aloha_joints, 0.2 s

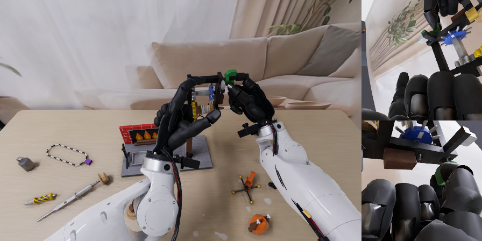R joints -62 -70 64 -54 46 -42 24, 581 -140 338, -5 65 76, -100 -9 1, 8, tips -2 -142 196, 12 -155 195, -4 -123 119, -5 -129 104, 21 -117 97. L joints 65 -70 -26 -90 11 -4 56, 470 -69 363, 15 -87 46, 92 29 25, 67, tips -42 116 205, -17 195 203, -4 127 108, 4 136 94, 15 128 80. Camera 161 -10 622, 70 1 -72, 0 -100 -1
[1.136, -1.228, -0.462, -1.569, 0.195, -0.071, 0.985, 0.72, -0.042, 0.116, 0.205, -0.017, 0.195, 0.203, -0.004, 0.127, 0.108, 0.004, 0.136, 0.094, 0.015, 0.128, 0.080, -1.088, -1.219, 1.125, -0.948, 0.803, -0.733, 0.419, 0.10, -0.002, -0.142, 0.196, 0.012, -0.155, 0.195, -0.004, -0.123, 0.119, -0.005, -0.129, 0.104, 0.021, -0.117, 0.097]

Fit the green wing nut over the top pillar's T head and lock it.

[1.136, -1.228, -0.462, -1.569, 0.195, -0.071, 0.985, 0.74, -0.042, 0.116, 0.206, -0.016, 0.195, 0.203, -0.004, 0.127, 0.108, 0.004, 0.136, 0.094, 0.015, 0.128, 0.080, -1.092, -1.226, 1.123, -0.954, 0.791, -0.734, 0.408, 0.00, -0.002, -0.142, 0.196, 0.012, -0.156, 0.195, -0.004, -0.123, 0.119, -0.005, -0.129, 0.104, 0.021, -0.117, 0.096]
